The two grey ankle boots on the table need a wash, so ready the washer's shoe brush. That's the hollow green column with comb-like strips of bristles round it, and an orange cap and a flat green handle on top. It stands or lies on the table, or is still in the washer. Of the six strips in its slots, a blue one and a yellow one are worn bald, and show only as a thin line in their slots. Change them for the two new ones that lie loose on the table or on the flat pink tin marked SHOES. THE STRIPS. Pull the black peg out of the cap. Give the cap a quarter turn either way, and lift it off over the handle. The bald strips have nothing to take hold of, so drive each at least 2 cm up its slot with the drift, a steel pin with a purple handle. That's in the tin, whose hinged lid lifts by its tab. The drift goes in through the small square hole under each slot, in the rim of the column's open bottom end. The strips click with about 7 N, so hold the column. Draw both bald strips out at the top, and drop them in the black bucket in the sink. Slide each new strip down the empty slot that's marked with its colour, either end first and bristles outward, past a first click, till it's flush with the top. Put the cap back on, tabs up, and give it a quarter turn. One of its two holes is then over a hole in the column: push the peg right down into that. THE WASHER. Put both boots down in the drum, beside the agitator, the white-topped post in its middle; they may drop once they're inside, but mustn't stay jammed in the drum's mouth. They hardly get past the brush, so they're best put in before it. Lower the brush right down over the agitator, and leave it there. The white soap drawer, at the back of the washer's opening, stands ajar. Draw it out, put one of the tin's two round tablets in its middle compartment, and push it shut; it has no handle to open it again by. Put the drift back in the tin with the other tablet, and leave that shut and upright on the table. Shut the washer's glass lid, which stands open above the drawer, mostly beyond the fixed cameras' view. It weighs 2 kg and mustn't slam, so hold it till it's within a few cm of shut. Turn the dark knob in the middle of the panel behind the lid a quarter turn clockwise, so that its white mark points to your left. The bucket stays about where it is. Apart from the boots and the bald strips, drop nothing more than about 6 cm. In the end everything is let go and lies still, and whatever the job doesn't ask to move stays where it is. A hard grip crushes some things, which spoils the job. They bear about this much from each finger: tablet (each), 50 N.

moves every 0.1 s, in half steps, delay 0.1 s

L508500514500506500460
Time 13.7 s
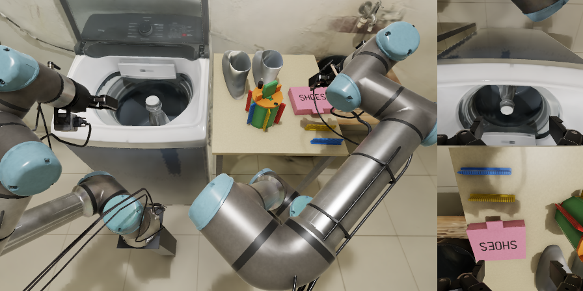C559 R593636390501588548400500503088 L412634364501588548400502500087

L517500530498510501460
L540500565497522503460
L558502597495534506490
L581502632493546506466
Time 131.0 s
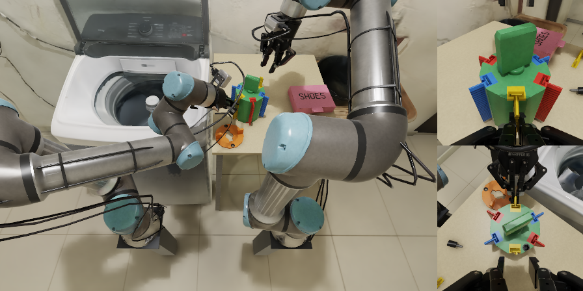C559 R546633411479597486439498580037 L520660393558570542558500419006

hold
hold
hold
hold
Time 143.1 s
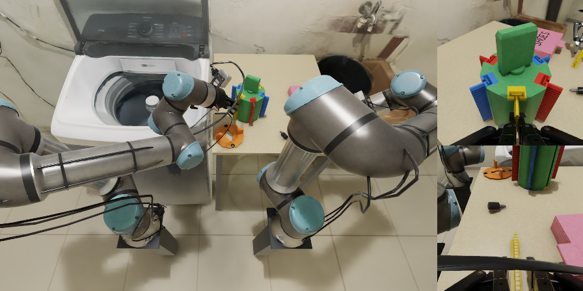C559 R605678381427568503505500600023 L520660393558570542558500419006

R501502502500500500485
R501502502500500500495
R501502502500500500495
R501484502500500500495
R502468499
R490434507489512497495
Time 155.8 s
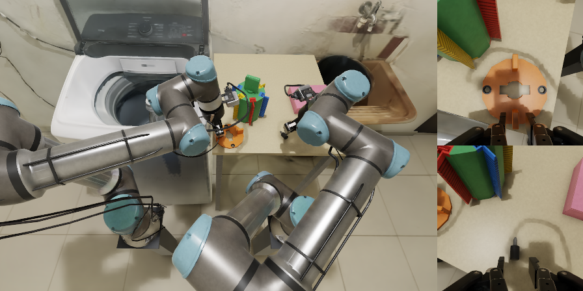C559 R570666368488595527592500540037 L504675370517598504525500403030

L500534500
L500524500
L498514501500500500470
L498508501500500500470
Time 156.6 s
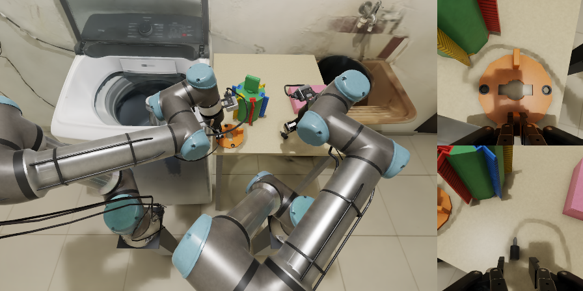C559 R570666368488595527592500540037 L504680370517598504525500403010

L499502498500500500490
L499486498500500500490
L499470498
L492432500
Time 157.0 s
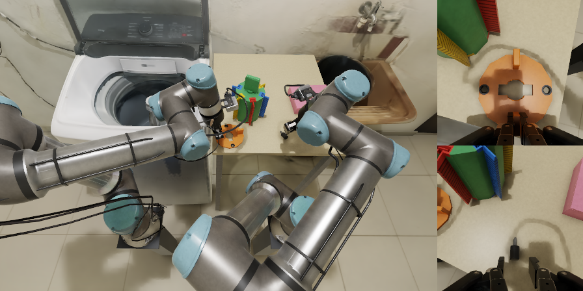C559 R570666368488595527592500540037 L504679370517598504525500403010

L488396503500498500490
L464358506500494500490
L443332511500490500490
L423314515500486500490
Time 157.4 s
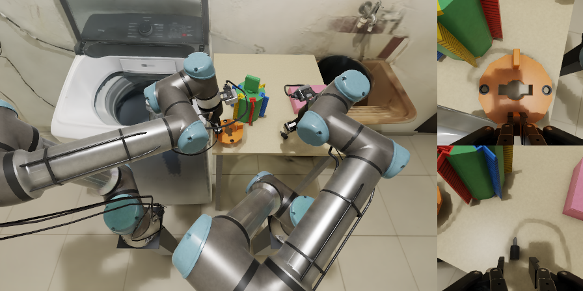C559 R570666368488595527592500540037 L502669370517598504526500403010

L411304516502484499490
L404300520502480499490
L401298525502476499490
L411324564502450499490
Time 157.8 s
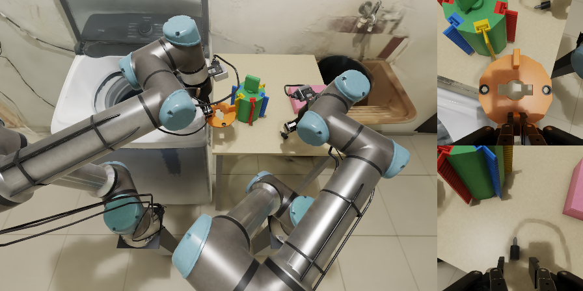C559 R570666368488595527592500540037 L492647372516598506532500405010

L424348602499426498490
L456396640499400498490
L487434667499382498490
L542462654499388498490
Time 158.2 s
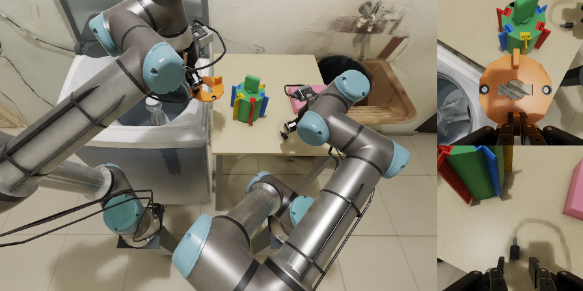C559 R570666368488595527592500540037 L483628383515598510556500417010

L589480636502400499490
L613490600502426499490
L623494570502446499490
L607496543502466499490
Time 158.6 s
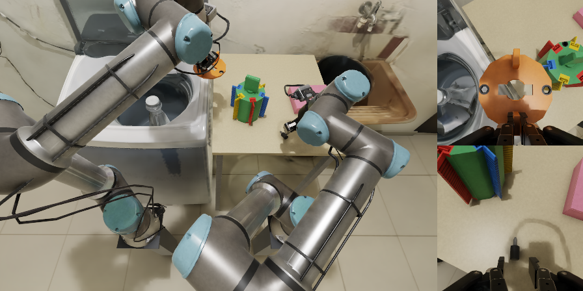C559 R570666368488595527592500540037 L491625400509598515585500448010

L585496527500478500490
L556496514500486500490
L536498508500492500490
L520498503
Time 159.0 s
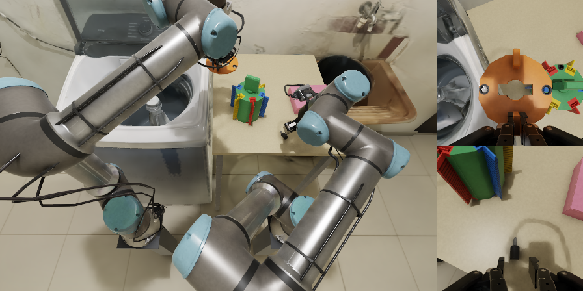C559 R570666368488595527592500540037 L502625404508598516591500458010

L511498501
L504496501
L502496501
hold
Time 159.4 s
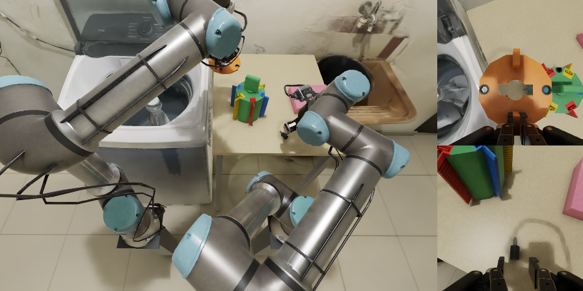C559 R570666368488595527592500540037 L503625404507598516591500459010

hold
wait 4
L515502494
L529502485
L562500471
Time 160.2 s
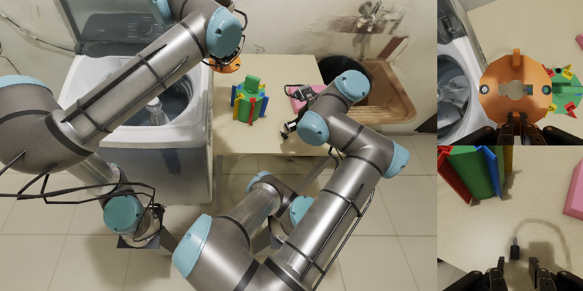C559 R570666368488595527592500540037 L504624404507598516591500459010

L590500461
L612500450
L627500443
L618506448
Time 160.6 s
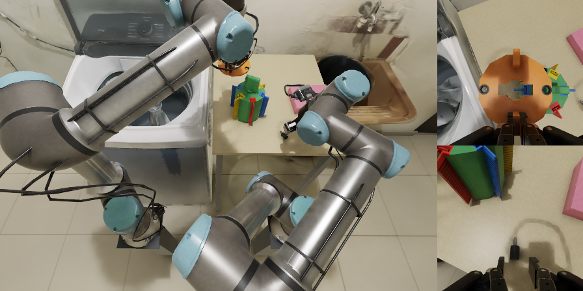C559 R570666368488595527592500540037 L513625400507598516591500459010

L607512452
L575524465
L548532477
L528536488
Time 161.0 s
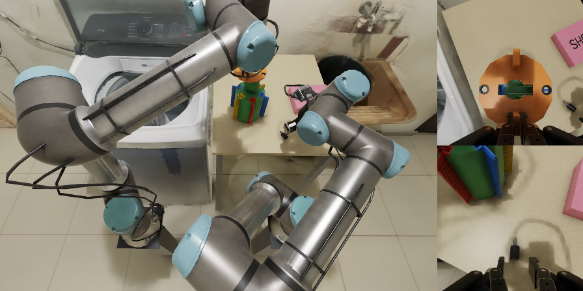C559 R570666368488595527592500540037 L526626394507598516591500459010

L513538494
L506536498
L502532499
L500540500
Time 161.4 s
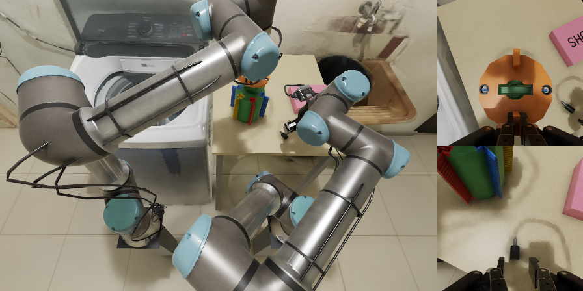C559 R570666368488595527592500540037 L529630393507598516591500459010

L500548500
L500562500
L500572500
L499568498
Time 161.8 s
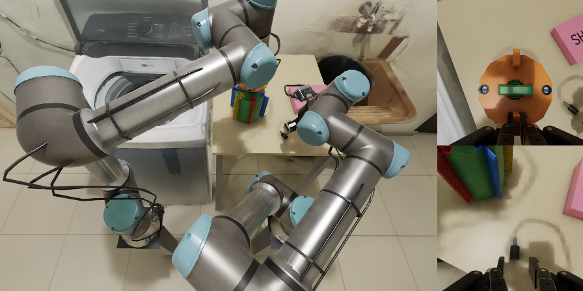C559 R570666368488595527592500540037 L529636393507598516591500459010

L499562498
L499550498
L499540498
L500528500
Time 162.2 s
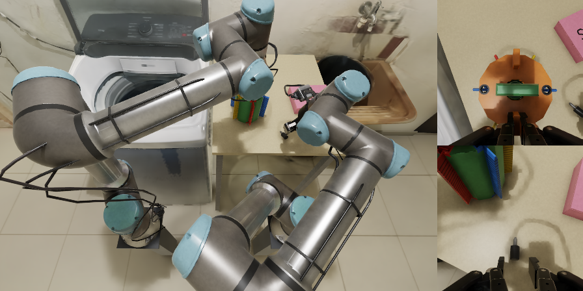C559 R570666368488595527592500540037 L529643393507598516591500459010

L500518500
L498510501500500500514
L498506501500500500507
L496504501500508500507
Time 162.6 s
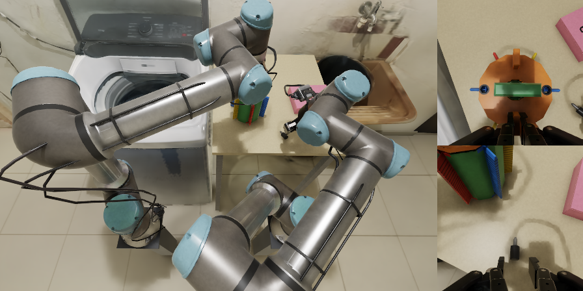C559 R570666368488595527592500540037 L529646393507598516591500459010

L494504502500516500507
L487504506500536500500
L482506510500556500500
L477504515500576500500
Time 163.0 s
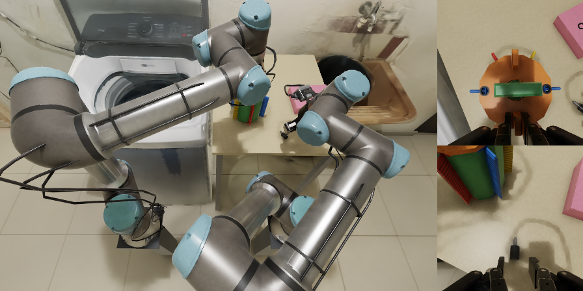C559 R570666368488595527592500540037 L528647394508598516588500453017

L475504520500590500500
L474502526500600500500
L476500530500606500500
L479500533500608500500
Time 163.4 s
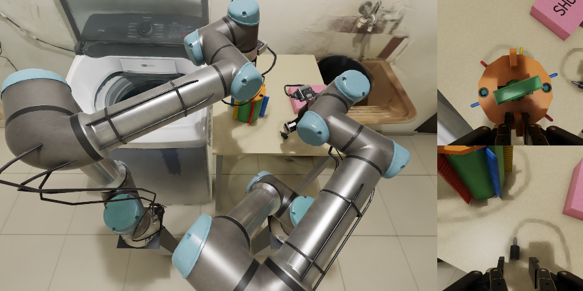C559 R570666368488595527592500540037 L525647396513598512567500425017

L481500535500610500500
L488498537500610500500
L491500538500610500500
L496500541500610500500
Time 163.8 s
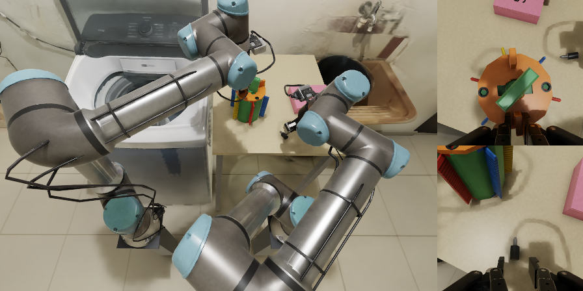C559 R570666368488595527592500540037 L523647400517598505527500404017

L499500540500608500500
L503500537500596500500
L505498532500586500500
L505498524498566501500
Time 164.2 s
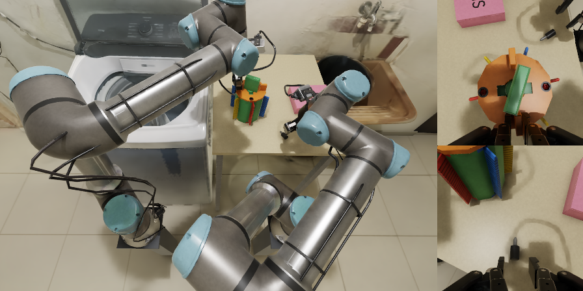C559 R570666368488595527592500540037 L523647405517599498482501402017

L505500517498550501500
L503500512498532501483
L504500507500518500483
L503500503500510500483
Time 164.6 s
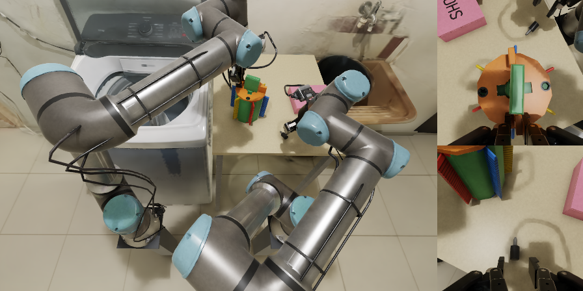C559 R570666368488595527592500540037 L523647407516599493460500408017

L502498501
L501498502500502500489
L501498502500502500490
L501500502500500500490
